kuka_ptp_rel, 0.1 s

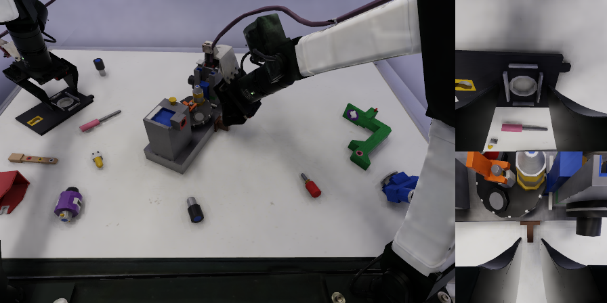R joints 27 109 70 -12 -24 -27, 388 -53 54, 34 62 -71, 88 -47 1, 26. L joints 9 145 132 -67 -10 -49, 499 395 24, 14 21 -97, 86 -51 1, 71. Camera -85 -25 483, 64 -4 -76, -3 -100 3

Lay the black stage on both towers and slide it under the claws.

R: GRIP(25.8)
L: PTP_REL {A1 0.03, A2 0.00, A3 0.05, A4 -0.09, A5 0.01, A6 0.02}
L: GRIP(31.6)
